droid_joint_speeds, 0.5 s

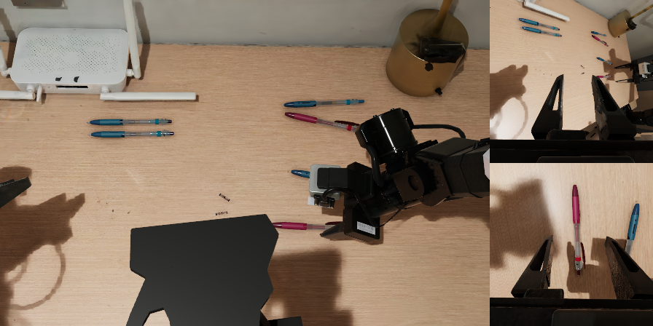R joints 17 101 -43 8 24 -57, 271 -176 68, 13 48 -87, 97 -23 2, 56. L joints 6 77 -31 -15 -42 -17, 298 234 220, 61 -64 -47, -26 -72 64, 31. Camera -11 7 851, 44 -8 -90, -13 -99 3

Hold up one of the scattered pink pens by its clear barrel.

[0.02, 0.09, -0.05, 0.01, 0.02, -0.06, 0.50, 0.01, 0.02, -0.02, 0.00, -0.03, 0.00, 0.73]
